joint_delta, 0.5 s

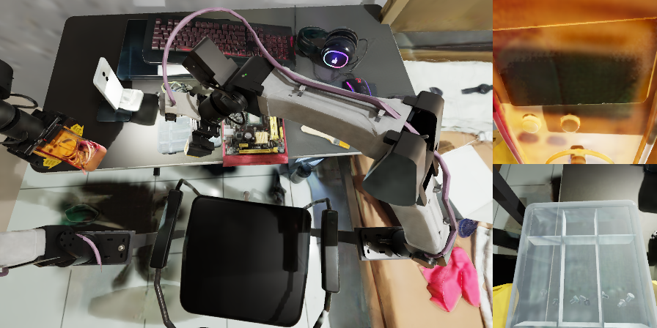R joints 55 141 126 -40 -30 -31, 276 142 100, -13 70 -70, 99 13 -6, 92. L joints 13 90 61 -62 0 -51, 251 458 75, -1 -1 -100, 90 -43 -1, 74. Camera 56 5 547, 29 -2 -96, -1 -100 1

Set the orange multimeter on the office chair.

R477300279558518515460 L467437471469495590459
